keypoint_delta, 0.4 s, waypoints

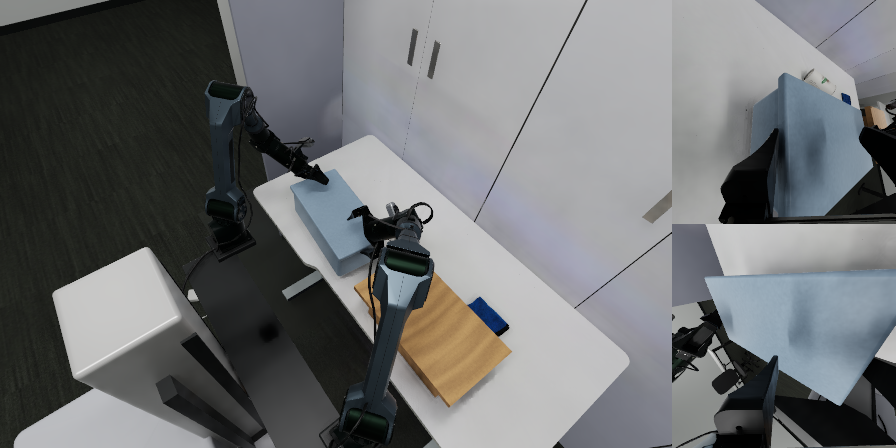R 65 871 614, -50 77 39, 38 61 -70, 100. L -61 868 837, 74 66 -13, 42 -60 -68, 100. Camera 881, 0 80 60, 100 0 0

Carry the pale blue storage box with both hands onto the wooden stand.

R495467505500490505499499514 L507482487497480482520492484
